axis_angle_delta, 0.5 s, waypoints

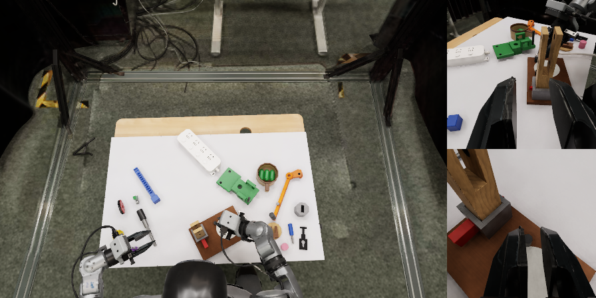R 250 -24 101, 31 75 -58, 93 -38 0, 13. L 189 184 218, 47 -85 -25, -88 -48 0, 27. Camera 65 -42 1196, 38 0 -92, -3 -100 -1

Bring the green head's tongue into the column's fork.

right position: 9.1 -8.6 1.0; rotation: -0.57 0.33 -0.75 19.8; gripper: 3.7
left rotation: 0.11 -0.07 0.99 0.2; gripper: 2.6
